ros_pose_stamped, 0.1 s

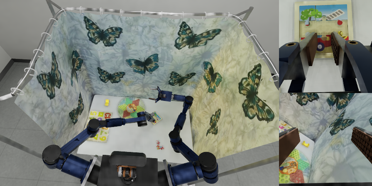R 586 -105 325, 11 99 -1, 75 -7 66, 75. L 502 -159 29, 32 -35 -88, -75 -66 -1, 21. Camera -146 -44 1390, 57 2 -82, 6 -100 2
right_pose: {position: {x: 0.5860, y: -0.1048, z: 0.3251}, orientation: {x: -0.330, y: -0.631, z: -0.654, w: 0.253}}
right_gripper: {position: 0.0749}
left_pose: {position: {x: 0.5016, y: -0.1586, z: 0.0291}, orientation: {x: 0.884, y: -0.399, z: 0.224, w: 0.098}}
left_gripper: {position: 0.0214}

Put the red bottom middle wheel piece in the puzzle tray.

right_pose: {position: {x: 0.5843, y: -0.1024, z: 0.3237}, orientation: {x: -0.330, y: -0.631, z: -0.654, w: 0.256}}
right_gripper: {position: 0.0753}
left_pose: {position: {x: 0.5025, y: -0.1590, z: 0.0280}, orientation: {x: 0.884, y: -0.399, z: 0.225, w: 0.097}}
left_gripper: {position: 0.0181}
